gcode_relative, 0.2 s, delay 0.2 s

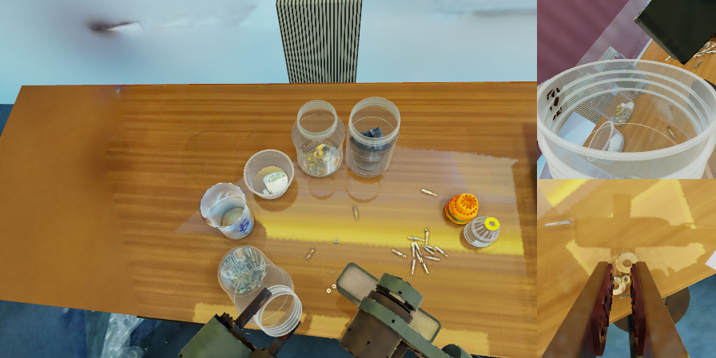R 388 -98 43, -1 -1 -100, -47 -88 1, 9. L 354 64 167, 84 -53 -6, -39 -54 -74, 71. Camera 325 -27 800, 36 21 -91, 16 -97 -16

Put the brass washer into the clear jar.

T1 G91 G1 X-1.1 Y-1.6 Z-6.2 A0.0 B0.0 C-1.5 S31.2
T2 G91 G1 X0.0 Y0.0 Z0.0 A0.0 B0.0 C0.0 S57.9
